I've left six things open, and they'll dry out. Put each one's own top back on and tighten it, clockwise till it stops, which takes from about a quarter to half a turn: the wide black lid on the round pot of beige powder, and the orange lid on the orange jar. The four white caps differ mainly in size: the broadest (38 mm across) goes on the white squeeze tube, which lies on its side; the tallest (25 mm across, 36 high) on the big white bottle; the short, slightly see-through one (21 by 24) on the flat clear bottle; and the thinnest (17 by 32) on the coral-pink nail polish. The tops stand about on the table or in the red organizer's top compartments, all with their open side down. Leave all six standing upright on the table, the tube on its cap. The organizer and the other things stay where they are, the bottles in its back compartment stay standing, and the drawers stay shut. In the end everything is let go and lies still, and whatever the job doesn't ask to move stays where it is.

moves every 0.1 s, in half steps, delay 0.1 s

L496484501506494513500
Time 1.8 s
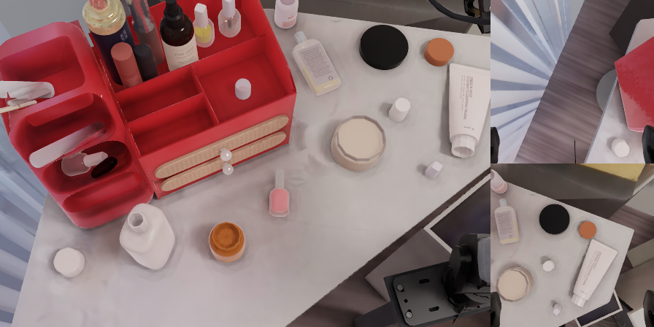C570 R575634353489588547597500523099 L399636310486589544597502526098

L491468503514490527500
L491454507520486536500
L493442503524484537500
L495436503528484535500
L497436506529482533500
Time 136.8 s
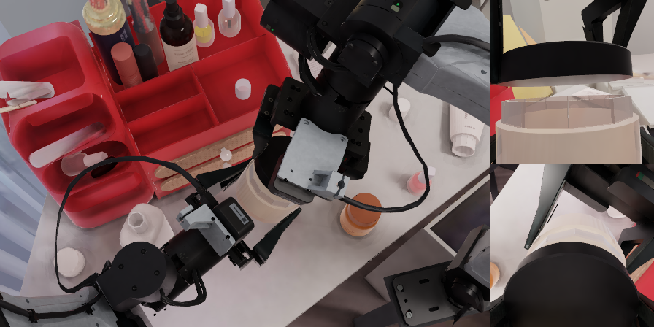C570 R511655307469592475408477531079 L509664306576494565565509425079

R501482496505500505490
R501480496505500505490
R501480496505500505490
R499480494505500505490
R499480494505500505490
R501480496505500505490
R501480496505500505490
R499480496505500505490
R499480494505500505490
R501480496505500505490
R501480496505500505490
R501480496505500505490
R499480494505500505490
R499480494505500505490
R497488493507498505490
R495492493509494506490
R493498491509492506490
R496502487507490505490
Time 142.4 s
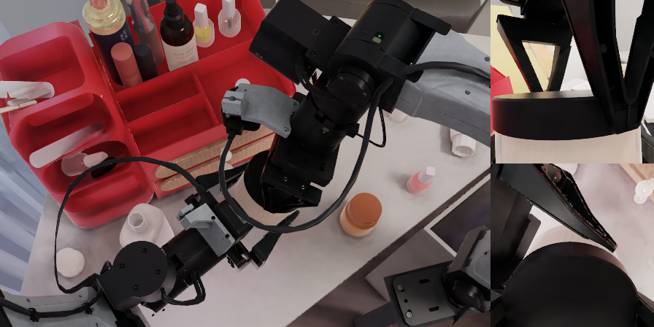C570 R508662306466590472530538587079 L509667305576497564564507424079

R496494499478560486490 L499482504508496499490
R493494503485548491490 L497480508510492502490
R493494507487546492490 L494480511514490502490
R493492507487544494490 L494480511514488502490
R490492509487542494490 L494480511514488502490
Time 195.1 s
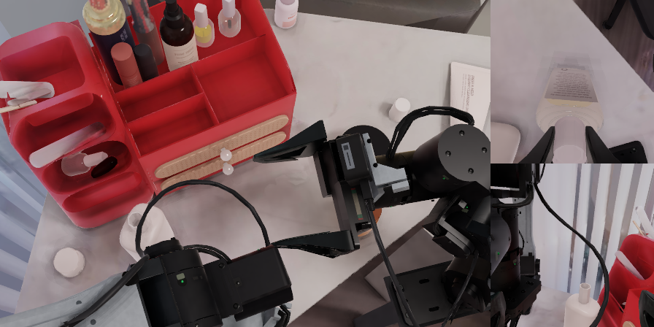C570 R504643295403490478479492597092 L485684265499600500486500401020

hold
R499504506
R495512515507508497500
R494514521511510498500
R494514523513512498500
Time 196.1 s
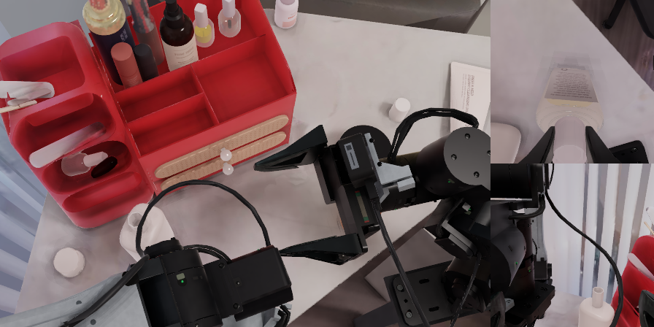C570 R505642293404488474474497597092 L485684265499600500486500401020

R492516525513514498500
R494512523512512500500
R494512523514512500500
R494512523514512500500
R494512523512512500500
R496512524514512500500
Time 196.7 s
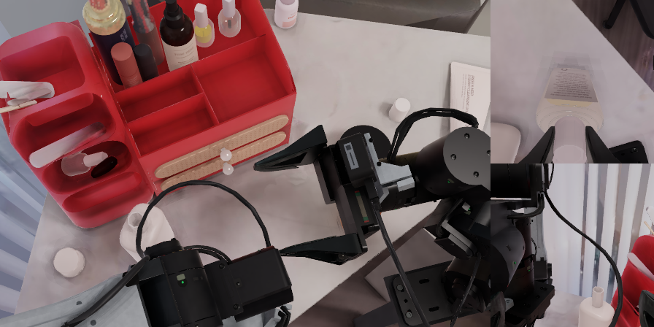C570 R505642293404489474474497597092 L485684265499600500486500401020

R496512522514512500500
R494512521512512500500
R494512521512512500500
R496512522512512500500
R496512524512512500500
R496512524514512500500
R494512521514512500500
R495512519513512498500
R494512521513512498500
R496512524514512500500
R494508523514512500500
R496508522514512500500
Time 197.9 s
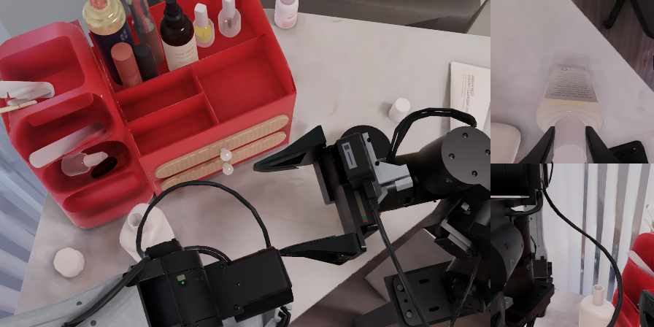C570 R505642293404489474474498597092 L485684265499600500486500401020

R497504516512510502500
R499498506506504503500
R499496504504502503500
R499500504
R499504508508504501500
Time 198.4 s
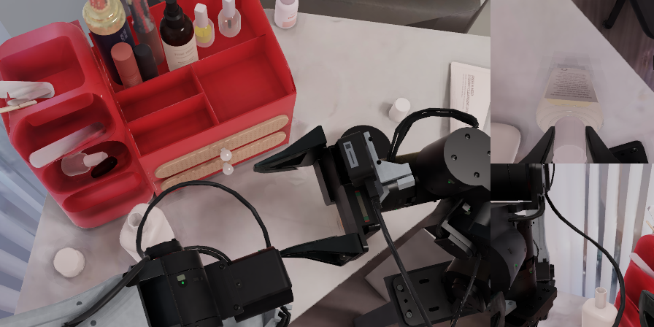C570 R505641292405488473472500596092 L485684265499600500486500401020

R498504510510506502500
R496506511510508500500
R496508513510508500500
R496508513512508500500
R495508515512508500500
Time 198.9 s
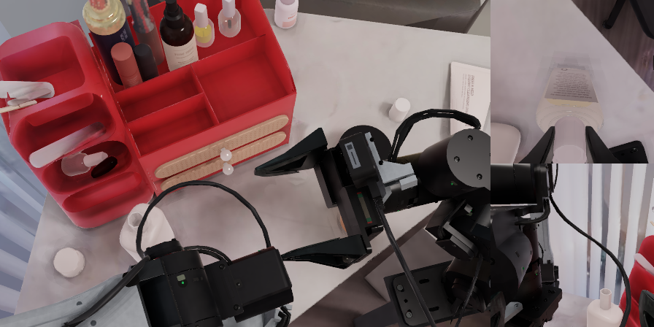C570 R506641291405488472471501596092 L485684265499600500486500401020

R495508515512508500500
R495508515512508500500
R495506515512510502500
R495508517512510502500
R495506515512510502500
R495504515512510502500
R497504516512510502500
R497504516512510502500 L500500500498500500526
R495506515512510502500 L500500500498500500526
R495506515512510502500 L500500500500500500520
R495506515512510502500
R495506515512510502500
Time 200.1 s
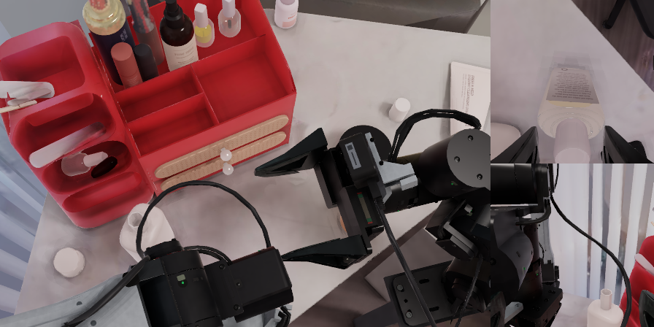C570 R506641291405487471471501596092 L485684265499600500486500401045

R495504515512510502500
R497504516512510502500 L502470502
R497504516512510502500 L506440503501500496500
R495506515512510502500 L515434507501500492500
R471494527510514491500 L534440506513500484500
R446484542507520481500 L535450500521498483500
R439472546511524484500 L533454496523498482500
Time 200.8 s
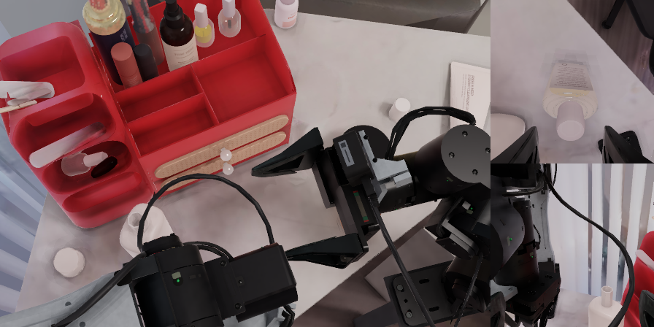C570 R502640292404494472472506596092 L487677264499600502484502401045

R435480548516528478500 L532468491528494478500
R431494547514528468500 L535484486531492475500
R431500549517530462500 L538492478531488471500
R435506550521530461500 L536500478529484471500
R443516551523530461500 L542494489530480465505
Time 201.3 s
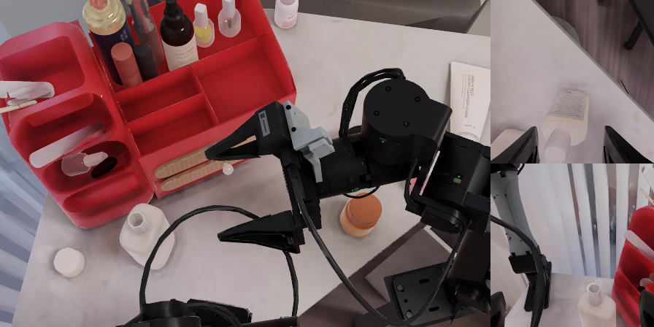C570 R489639296404520481484517597092 L496676258516597519486522403045

R446526552523530459500 L543490499529478460505
R451538550522528457500 L540490515531474461508
R451540546520528457500 L538490527531472461506
R453542539518526456500 L535492545532468465508
R454542529514526454500 L529494556532466467506
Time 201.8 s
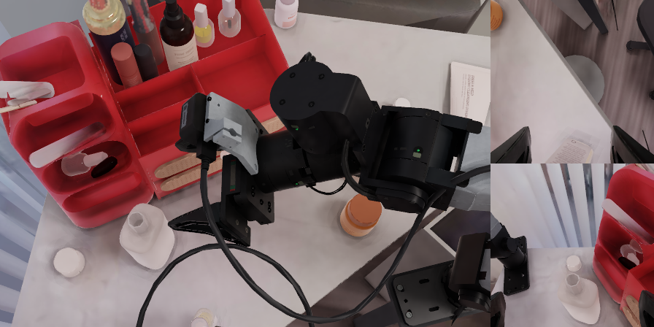C570 R480644300412547492501518598092 L506677257536586536503538408057

R458542519512524453500 L526496563534466469508
R461540512512524453500 L523502567535466474506
R471542505512524455500 L521502567537468476508
R478544500512524455500 L519500568537468476506
R490544500512524455500 L513496569537468476509
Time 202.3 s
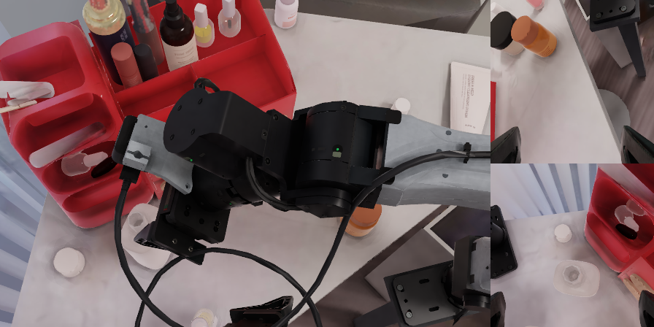C570 R473651297433574501518515597092 L515677266548566558530550419070

R494544501513524458500 L511494569538468478506
R500540500515522460500 L505492566540470480508
R504538499515522462500 L503492563542470483506
R505532509513514474500 L500490557541470485509
R501524516511506486500 L499490551539470486506
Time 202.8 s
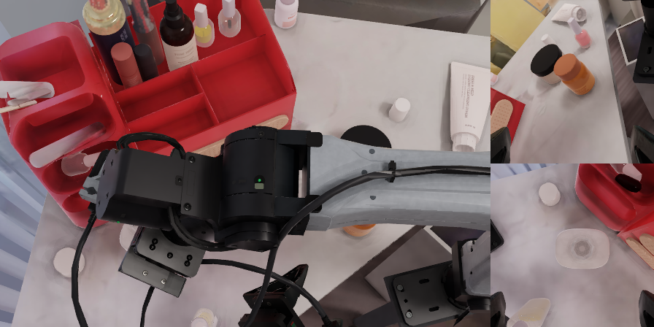C570 R473658291458590509535507593092 L524674276551536578558553438086

R503518521510500491500 L489496539529476497500
R503516519509496493500 L484494534529476499500
R503516519510496491500 L489488531530474491500
R503516519510496491500 L487496526525478498500
R503516519509496493500 L478508523524474504500
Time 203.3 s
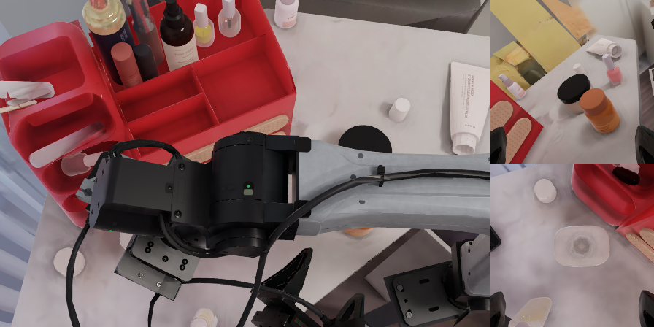C570 R474658291459591510537507593092 L526670281545514588574550455088

R501516518509496493500 L475500518523472494500
R503516519512494492500 L481500515516478499500
R501516518512494492500 L486510510510486514500
R501516518511494494500 L497500506504494511500
R501516518511494494500 L503496505503498505500
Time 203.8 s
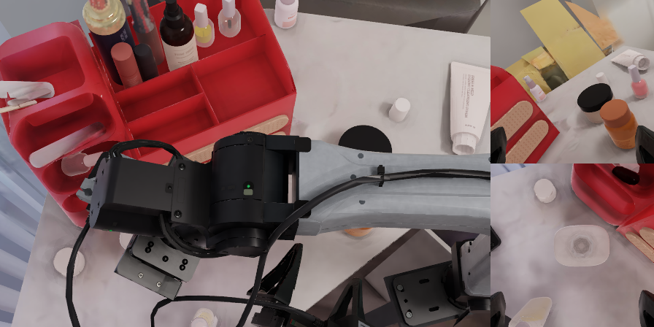C570 R474658291459591510537507593092 L524668283536504593581548466088

R503516519512494492500 L504496503
R503516519512494492500 L504496503
R503516519512494492500 L504498503
R503516519512494492500 L504498503
R501516518511494494500 L504498503
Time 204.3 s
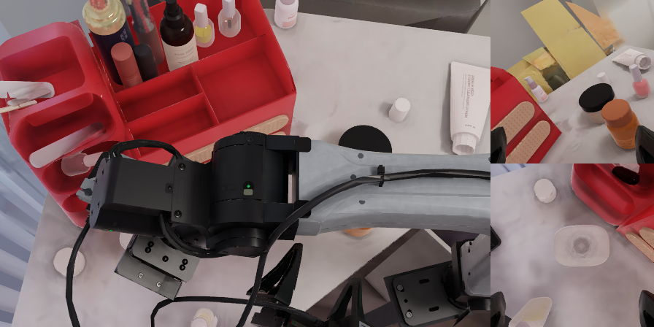C570 R474658291459591510537506593092 L524668283536503593581549467088

R501516516509494493500 L504498503
R502516511507494493500 L504498503
R501514508505496495500 L504498503
R501514508505496495500 L504498503
R501514508505496495500 L504496503
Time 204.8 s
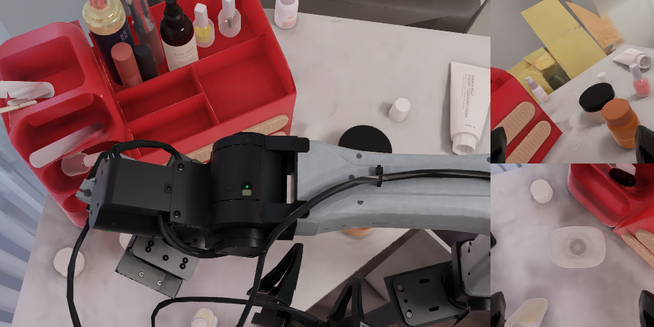C570 R474659292459591512536504593092 L524668283536503593580550467088

R503514509505496495500 L504496503
R501514508505496495500 L504496503
R501514508505496495500 L504494503
R501514508505496495500 L504494503
R503514509505496495500 L504494503
R501514508505496495500 L504494503
R503512507503496494500 L504494501
R501512506503498494500 L504494501
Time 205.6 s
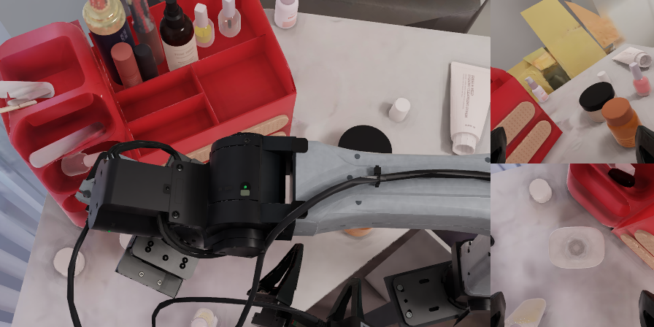C570 R473659292460591512536503593092 L524669283536503593580550467088

R503510507 L502494500
R503508507 L502494502
R501506506 L502494502
R501506506 L502494502
R501506506 L502494500
R501504506 L502494500
R501504506 L502494500
R501504506 L502494502
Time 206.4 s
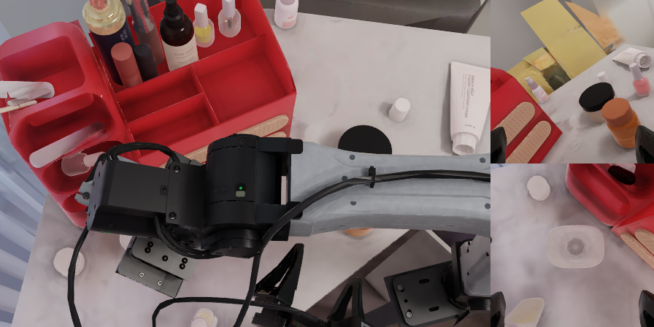C570 R474660292461591512536502593092 L524668283536503593580550467088

R501502506 L502494502
R501500504 L502494500
R501500504 L502494500
R501500506 L502494500
R501500504 L502494500
R501500504 L502494500
R501500504 L502494500
R501500504 L502496500
R501500504
R501500504
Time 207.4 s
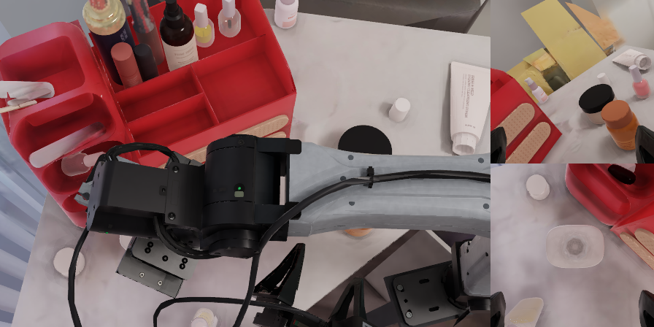C570 R474660292462591512535502593092 L525668283536503593580550467088

R499500504
hold
R488524510500498500500
R475546516500496500500
R471566517500494500506
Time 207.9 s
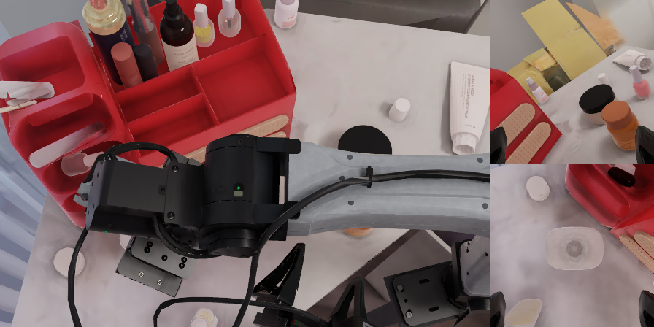C570 R472660293460591513534502594092 L525668283536503593581549467088

R484582511497494491506
R491578505498496489500
R498554502495496493500
R500546500495498495500
R500542500495498495500
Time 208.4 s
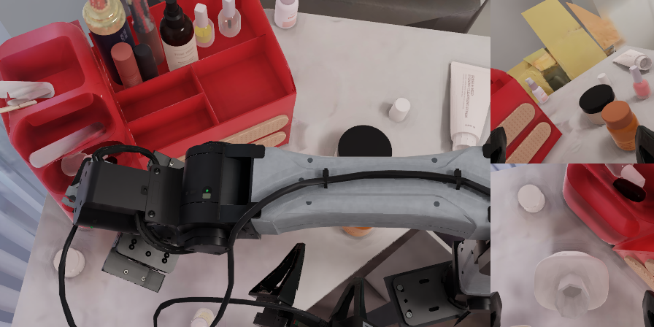C570 R467670296459590514533500595098 L525668283536503593581549467088

R498546500495498495500
R500548498495498493500
R502546498495498493500
R502542498495500495500
R502542498495500495500
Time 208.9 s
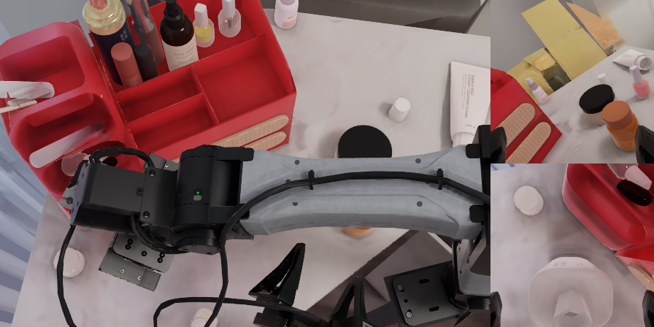C570 R465673296459590514532500595098 L525668283536503593581549467088

R504540499495500495500
R507536497495500495500
R509530497495500495500
R509526497495500495500
R509526497495500495500
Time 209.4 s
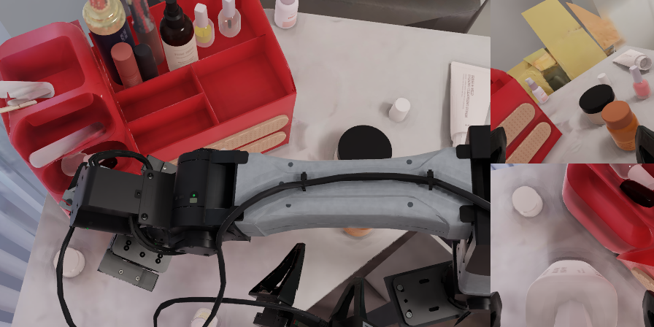C570 R464675297459590514532500595098 L525668283536503593581549467088

R509526497495500495500
R509526497495500495500
R509526497495500495500
R509526497495500495500
R507522497495500495500
R503512496
R501504496
R502502498
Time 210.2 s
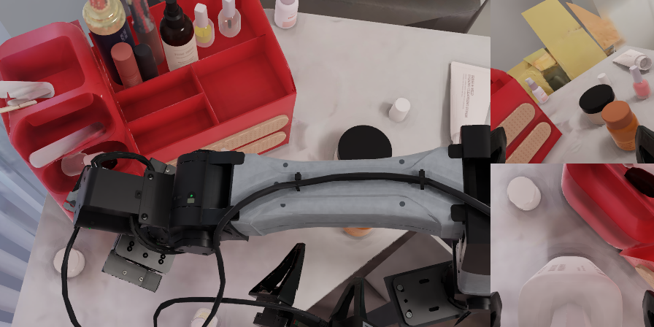C570 R465678297461591512532501595098 L525668283536503593581549467088

hold
R502500498498500500460
R502500498500500500460
R500500498500500500460
R502500498500500500460
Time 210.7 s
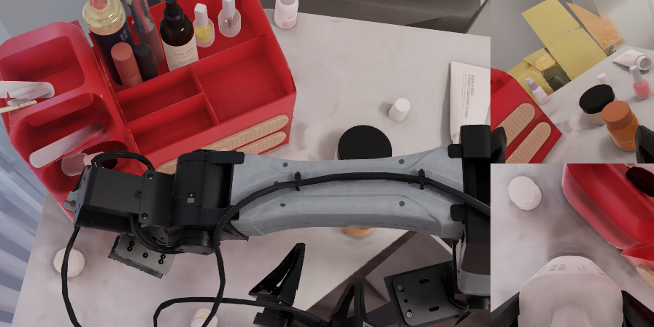C570 R465679296461591512532501595064 L525668283536503593581549467088

R502500498500500500460
R502500498500500500460
R502470498498498502490
R504440501497498504490
R502410500497498508490
R518412499493494515490
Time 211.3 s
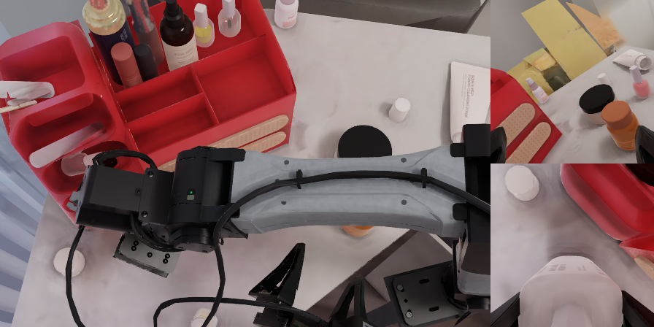C570 R469677296467594510532501595063 L525668283536503593581549467088

R535418496488488520490
R564426493483484517490
R554434491487486516490
R558440496486486520490
R565448499484486522490
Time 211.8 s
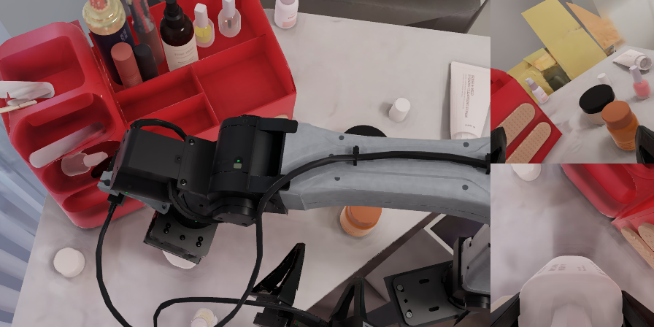C570 R477672297464593502528509596063 L525668283536503593581549467088

R572446506484486524490
R566440515487488530490
R564442519488486532490
R563450521490488533490
R566456517492488533490
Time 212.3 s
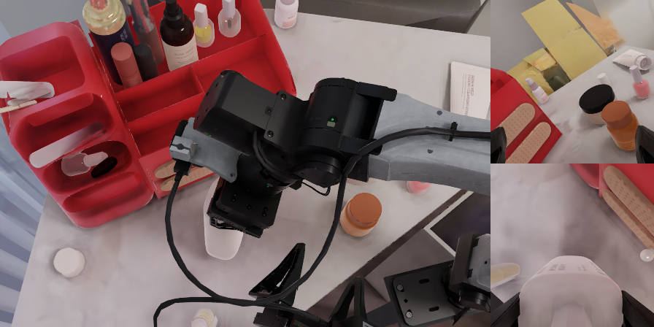C570 R495668305455589492525521594063 L525668283536503593581549467088

R567460511494488535490
R566462507496488536490
R565466497499488538490
R567470489501490541490
R568472483503492541490
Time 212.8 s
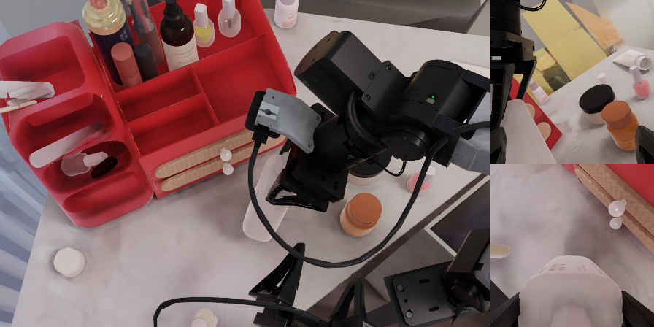C570 R511668310443582491524527593063 L525668283536503593581549467088

R562470470502494545490
R558470455502496549490
R545468451500494545490
R528472434499494538490
R516480416501496533490
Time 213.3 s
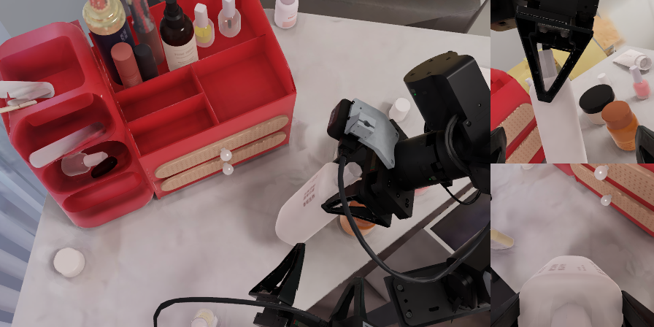C570 R527668306426567496523531592063 L525668283536503593581549467088

R510486419497498528490
R493478424497502520490
R480474438496506511490
R482476448495512505490
R491478472493522505490
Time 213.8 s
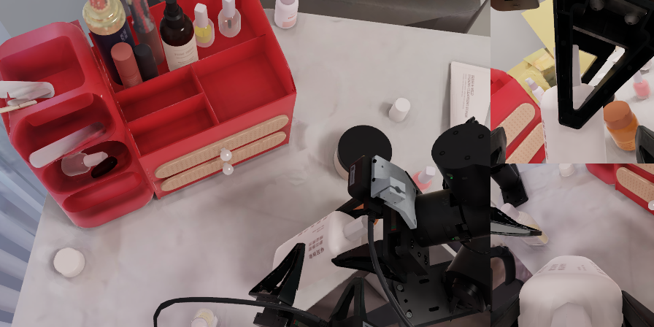C570 R526667288420559491511529595063 L525668283536503593581549467088

R494478489493524507490
R495474495494524509490
R492472497496520511490
R493470495498516514490
R492468497498514514490
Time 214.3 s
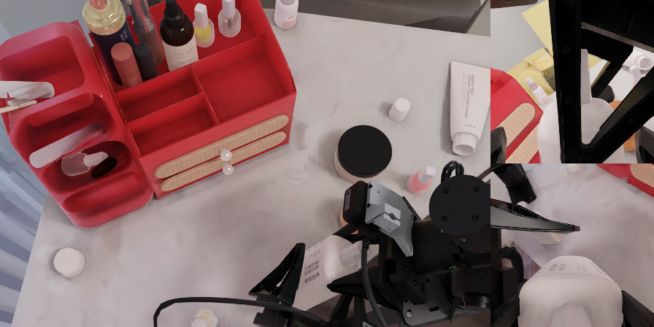C570 R525666283420560494516531594063 L525668283536503593581549467089

R494470499498512514490
R496466499498508514490
R496462499498504514490
R496464497498502512490
R496464497498502512490
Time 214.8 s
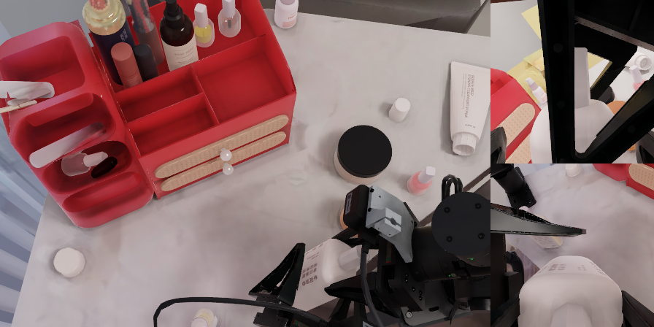C570 R524666282419559496519532593063 L525668283536503593581549467089

R496462497498502514490
R496462499498502514490
R496464499498502512490
R496464499498502512490
R496464497498502514490
R496462497498502514490
R496462499498502514490
R496462499498502514490
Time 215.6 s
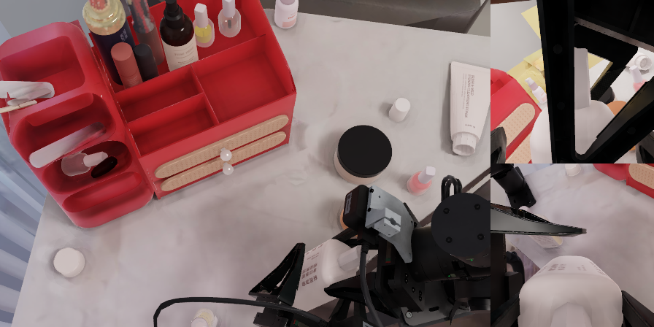C570 R524666282420559496519532593063 L525668283536503593581549467089

R496462499500500514490
R496462497500500514490
R496462497498500514490
R498470498498500510490 L500506502
R498476498499500508490 L502510502
R498482500499500506490 L502514502
R498488500 L504516501
R500492500500500502490 L502514500
R500496500 L502514502
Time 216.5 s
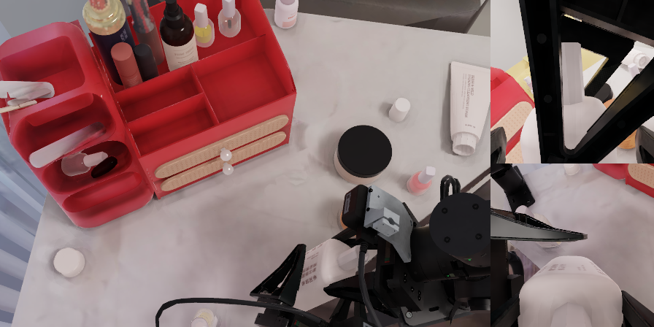C570 R524667282420560497520532593063 L525670283536503593580550467089

R500492500 L502510502
R500488500 L502508502
R500484500 L500504502
R500484500501500506490
R500484500501500506490
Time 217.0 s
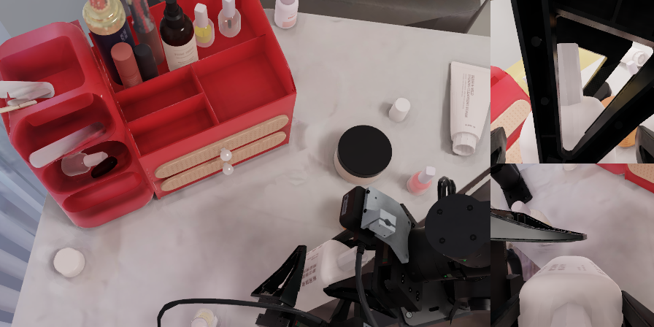C570 R524668282421561497520532593063 L525671283536503593580550467089

R500484500501500506490
R498484498501500506490
R498484498501500506490
R500484500501500506490 L500504502
R500484500501500506490 L500504500
R500484500501500506490 L500504500
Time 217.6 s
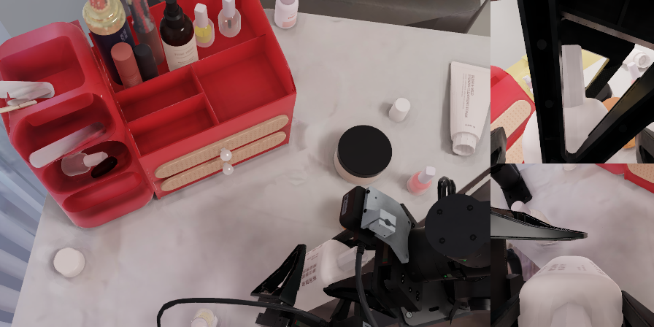C570 R524668282421561497521531593063 L525670283536503593581549468089

R498484498501500506490 L500504500
R498484498501500506490
R500484500501500506490 L500504500
R500484500
R500484500
R500484500499500506490 L500504500500500500460
R498484498499500506490 L500502500500500500460
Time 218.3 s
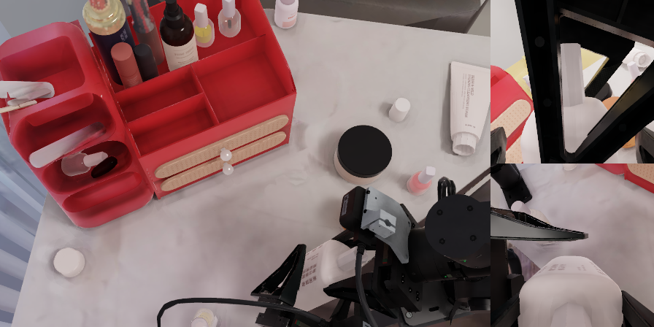C570 R524668282421561497520531593063 L525671283536503593581549468067

R498484498499498506490 L498502500500500500460
R500484498 L498500500500500500460
R500484498499500506490 L498500500500500500460
R500484500 L498500500500500500460
R500484500 L498500500500500500460
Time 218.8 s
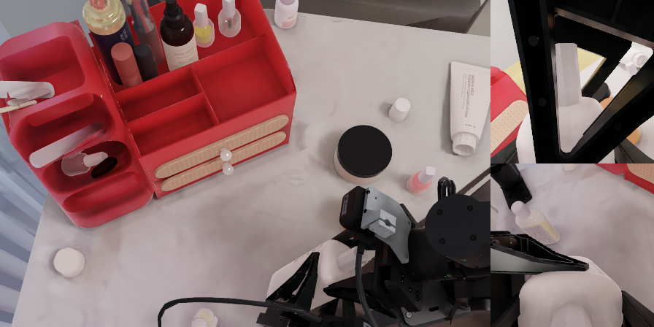C570 R524668282421561497520531593063 L526671283536503593581549467048

R498484498499500506526
R498484498499498506526
R498484498499500506522
R500484498
R500484500
